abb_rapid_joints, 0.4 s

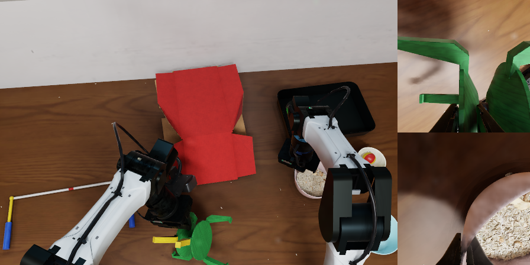R joints -2 124 93 -65 8 31, 385 -293 39, -10 -13 -99, -55 -82 16, 5. L joints -29 104 78 -70 32 -6, 234 29 118, -31 -42 -85, -26 -83 50, 14. Camera 69 3 896, 47 -3 -88, -8 -100 -1
T_ROB_R: MoveAbsJ [-1.9,124.2,93.5,-64.9,7.5,31.3], vmax, fine, tool0;
T_ROB_R: g_MoveTo 5.1;
T_ROB_L: MoveAbsJ [-29.0,104.0,77.9,-70.4,32.1,-5.5], vmax, fine, tool0;
T_ROB_L: g_MoveTo 14.5;

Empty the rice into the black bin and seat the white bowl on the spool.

T_ROB_R: MoveAbsJ [-2.0,121.7,98.1,-71.7,7.5,31.6], vmax, fine, tool0;
T_ROB_R: g_MoveTo 0.0;
T_ROB_L: g_MoveTo 0.0;
